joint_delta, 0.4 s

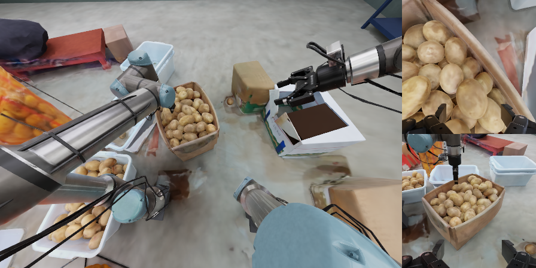R joints 55 -105 98 -64 -48 63, 435 -232 598, 19 68 -71, 96 -28 0, 87. L joints 73 -88 109 -111 -92 -6, 495 283 377, -1 -3 -100, 19 98 -3, 84. Camera 74 9 941, 44 7 -89, 9 -99 -4

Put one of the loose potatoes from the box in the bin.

R500500500500500500499 L522528529444464559499
